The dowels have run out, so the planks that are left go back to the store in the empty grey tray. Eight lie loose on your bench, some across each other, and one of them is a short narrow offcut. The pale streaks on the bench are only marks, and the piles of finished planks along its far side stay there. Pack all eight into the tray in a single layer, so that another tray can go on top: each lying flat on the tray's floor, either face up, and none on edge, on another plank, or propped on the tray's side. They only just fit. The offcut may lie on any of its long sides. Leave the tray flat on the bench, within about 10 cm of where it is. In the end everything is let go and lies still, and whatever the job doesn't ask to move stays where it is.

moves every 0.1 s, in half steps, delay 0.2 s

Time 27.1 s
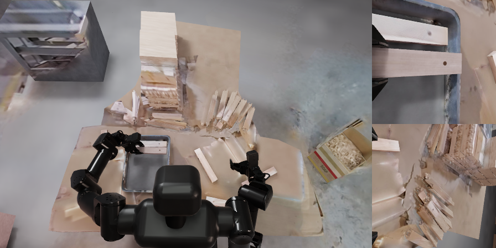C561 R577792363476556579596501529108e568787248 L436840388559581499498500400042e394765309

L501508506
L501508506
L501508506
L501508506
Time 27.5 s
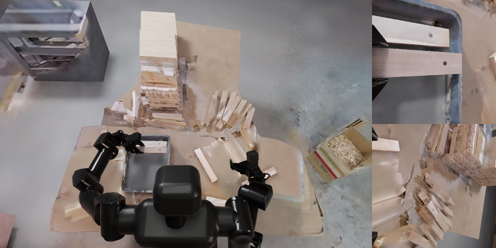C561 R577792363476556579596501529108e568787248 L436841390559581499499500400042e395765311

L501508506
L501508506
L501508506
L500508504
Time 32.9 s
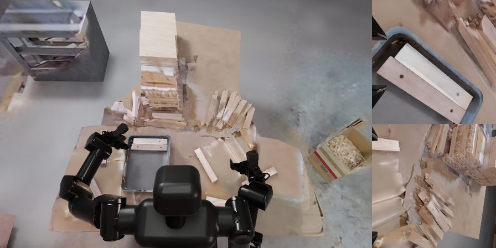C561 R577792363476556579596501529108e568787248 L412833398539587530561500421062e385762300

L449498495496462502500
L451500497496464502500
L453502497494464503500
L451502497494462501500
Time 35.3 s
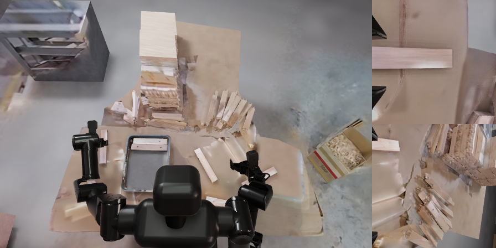C561 R577792363476556579596501529108e568787248 L370835396495594534599501514064e398770307

hold
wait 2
L495520509
L490540517
L497532510
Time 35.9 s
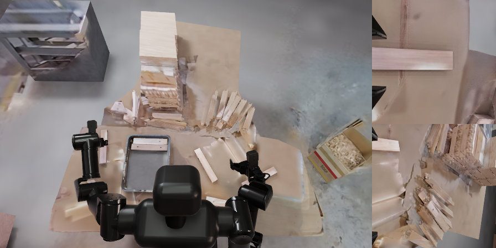C561 R577792363476556579596501529108e568787248 L369836396494594534599501515064e398769308

L499528508500502498500
L495528513
L495532507
L499520506
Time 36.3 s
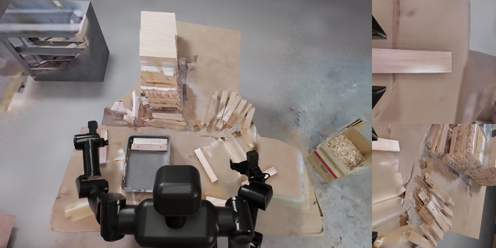C561 R577792363476556579596501529108e568787248 L368842399495594534599500515064e399768311

L500518504
L502516502
L502516500
L500514500
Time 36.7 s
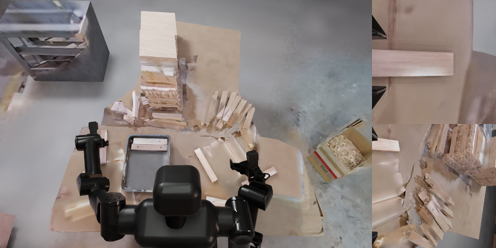C561 R577792363476556579596501529108e568787248 L367847400495594534599500515064e400767314

L502512502
L502510502
L502510502
L500510500
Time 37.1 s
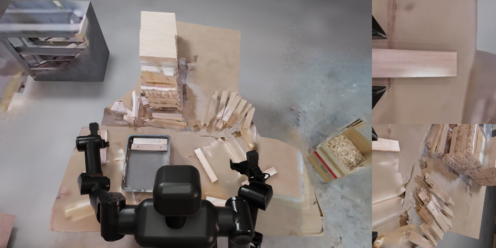C561 R577792363476556579596501529108e568787248 L367849400495594534599500515064e401767314

L502506502500502500463
L502502502500502500463
L502500502500502500472
L502500500500500500486
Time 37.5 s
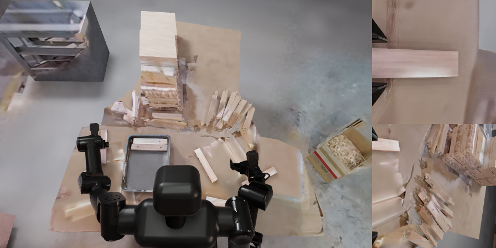C561 R577792363476556579596501529108e568787248 L367851400495594534599500514048e401767315

L502500500500500500486
L502500502500500500486
L500502500
hold
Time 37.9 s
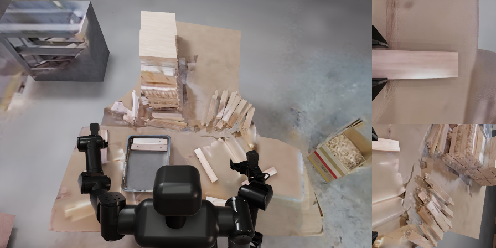C561 R577792363476556579596501529108e568787248 L367851400495594534599501514041e401767315

hold
hold
L500482500500504500490
L500464500500508500490
L500444502502510500490
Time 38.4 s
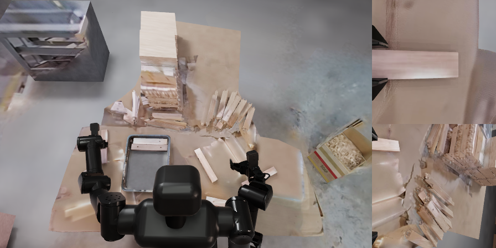C561 R577792363476556579596501529108e568787248 L367851400495594534599500514041e401766315

L504436500502512500490
L520438498502518500490
L534444494500522502490
L553468488500532502490
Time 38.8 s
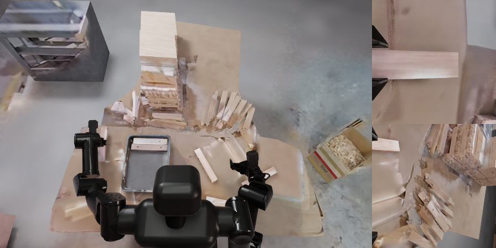C561 R577792363476556579596501529108e568787248 L368840400498594534600500507041e397766311

L563484485500540500490
L568500479498542500490
L568504481500540502490
L570508481500540502490
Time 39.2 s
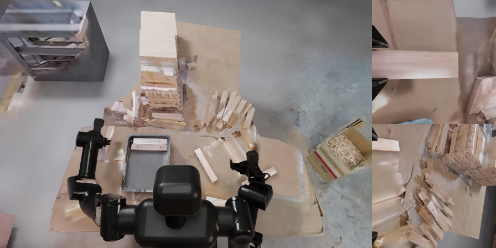C561 R577792363476556579596501529108e568787248 L379833398506594534599500484041e392765305

L570508479498542500490
L568506479498542500490
L566506481500542500490
L568508481500540502490
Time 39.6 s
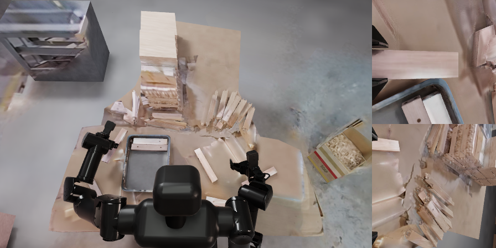C561 R577792363476556579596501529108e568787248 L393834395515594531590500457041e388764301

L568508479498540502490
L568508479498542500490
L563504483500542500490
L563504485500540500490
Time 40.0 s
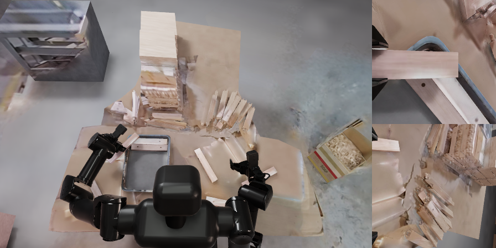C561 R577792363476556579596501529108e568787248 L407835391523594525574500433041e385762300

L563504485500540500490
L563504483500540500490
L563506483500540500490
L565506483500540500490
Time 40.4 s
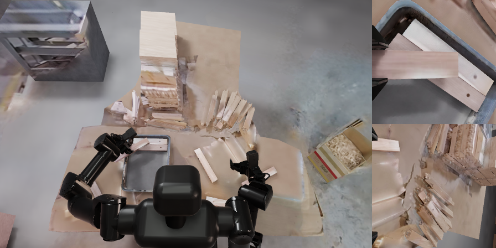C561 R577792363476556579596501529108e568787248 L419837388530594518552500415041e385761301

L565506485500540500490
L559504486500538500490
L549504489500532500490
L539504492500524500490e515512508
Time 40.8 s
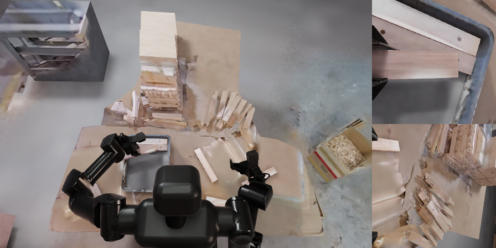C561 R577792363476556579596501529108e568787248 L432838385533594509526500403041e386761303

L524502496500514500490e510510503
L521502494500510498490
L517502492500512500490
L521502494500514500490
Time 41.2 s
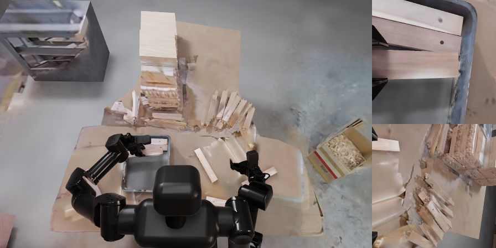C561 R577792363476556579596501529108e568787248 L438838383534594504511500401041e389762305

L518500496500510500490
L514500497500508500490
L512500497500508500490
L512500499500508500490
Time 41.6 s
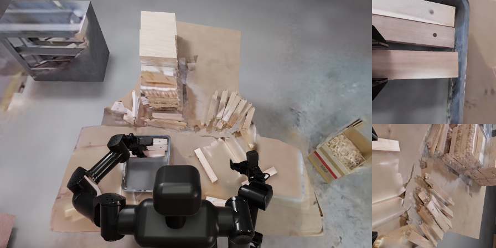C561 R577792363476556579596501529108e568787248 L442839382534594502504500400041e390763306

L512500499500508500490
L512498497500506500490
L508498497
L504498500
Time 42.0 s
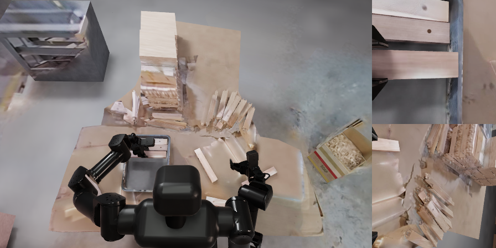C561 R577792363476556579596501529108e568787248 L444839382534594500499500400041e390763307

hold
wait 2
L502502502
L502506504
L501510508
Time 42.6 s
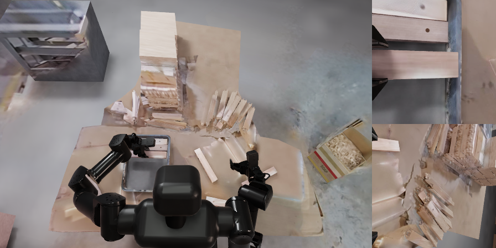C561 R577792363476556579596501529108e568787248 L444839382534594500498500400041e391763308

L499510510
L499510512
L499512512
L501514512
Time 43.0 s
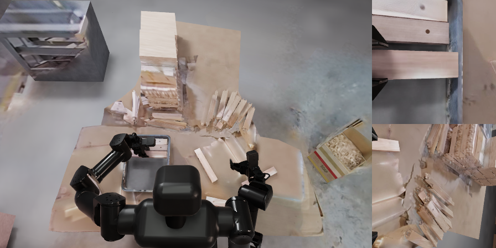C561 R577792363476556579596501529108e568787248 L444841383534594499498500400041e392763309

L499514510
L501514508
L499516506
L500510502
